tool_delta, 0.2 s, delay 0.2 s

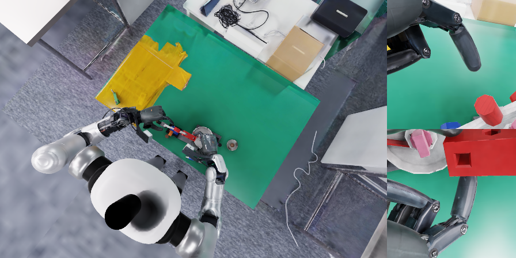R 9 940 74, -60 74 31, 31 -14 94, 26, tips 74 130 60, 55 129 143, 33 96 74, 11 104 76, -12 113 68. L -133 901 134, 64 66 -40, -77 57 -28, 68, tips 57 -115 107, 1 -156 154, -10 -96 73, -31 -98 75, -50 -97 68. Camera 1117, 1 99 13, 100 -1 0

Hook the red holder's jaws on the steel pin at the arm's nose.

R497499506498512501491t500500500i500500500 L500500500500500500504t500500500i500500500m500500500
